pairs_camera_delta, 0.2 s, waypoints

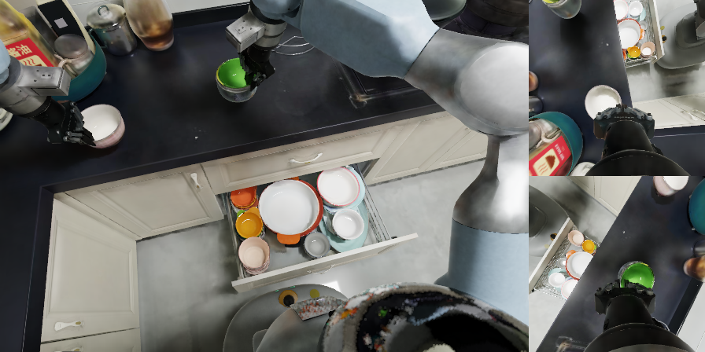R -37 -232 706, -19 26 95, -68 -73 6, 12. L -402 -77 636, 0 30 95, 4 95 -30, 4. Camera 1379, 0 -44 -90

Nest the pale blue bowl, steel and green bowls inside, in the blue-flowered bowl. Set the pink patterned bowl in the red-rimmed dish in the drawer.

R: position x=-1 y=-2 z=-2 rotation rx=+0.1 ry=-0.2 rz=+0.0 grip=-12 | L: position x=+1 y=-2 z=-1 rotation rx=+0.3 ry=+0.0 rz=+0.2 grip=-4
